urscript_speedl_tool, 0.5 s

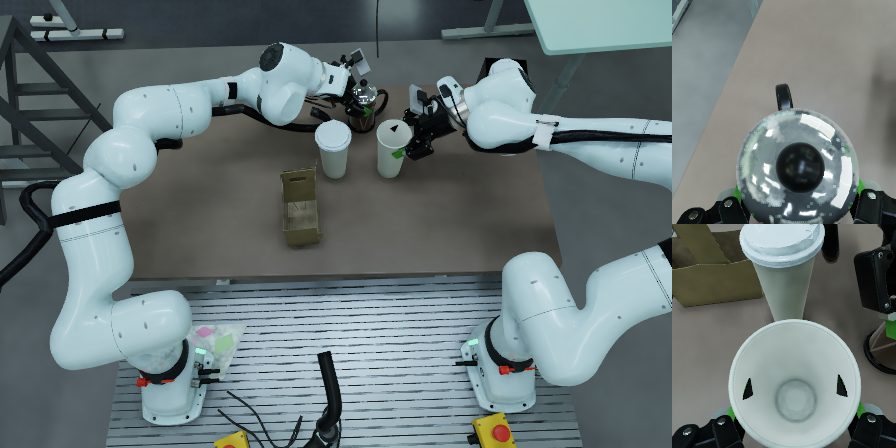R 136 998 710, -77 64 1, 1 0 100, 77. L 57 1033 868, 62 75 25, 37 0 -93, 73. Camera 1124, -1 90 43, 100 1 0

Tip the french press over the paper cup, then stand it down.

speedl(in_tool([-0.020, 0.002, -0.075, 0.02, 0.00, 0.01]), a=5) # right
rq_move(0) # right
speedl(in_tool([-0.012, 0.000, -0.049, -0.01, 0.01, 0.00]), a=5) # left
rq_move(0) # left
